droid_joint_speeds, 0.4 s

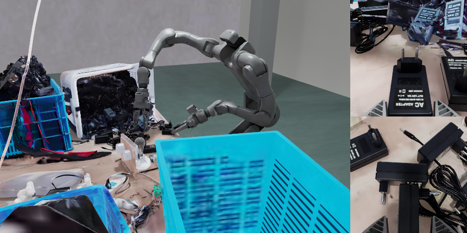R joints 66 -40 -138 -99 90 -36 15, 546 -127 99, 17 30 -94, 86 -51 0, 49. L joints 73 14 63 -121 -6 30 44, 310 -169 25, 80 -34 -50, -39 -92 0, 52. Camera 976 1688 843, -32 -88 -34, -94 34 0

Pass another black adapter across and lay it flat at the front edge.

[-0.35, 0.11, 0.14, 0.22, -0.07, 0.07, -0.07, 0.59, 0.13, -0.03, -0.01, -0.27, 0.14, 0.24, -0.04, 0.44]
